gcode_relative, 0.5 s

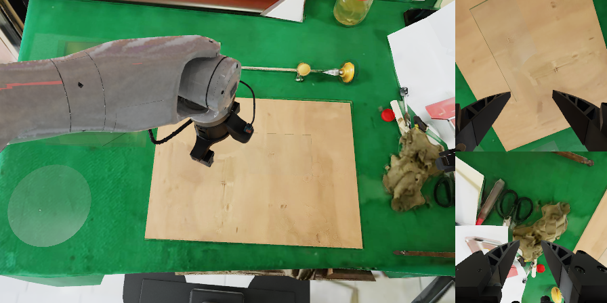R 428 -468 93, 9 4 -100, -29 96 1, 41. L 434 5 67, -3 -8 -100, -93 37 0, 85. Camera 190 -35 750, 31 3 -95, 8 -100 0

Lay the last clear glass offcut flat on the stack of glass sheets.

T1 G91 G1 X-2.7 Y-60.3 Z-25.0 A-1.5 B4.9 C-14.8 S40.2
T2 G91 G1 X26.3 Y-57.7 Z-14.2 A3.9 B-2.1 C-4.6 S85.1
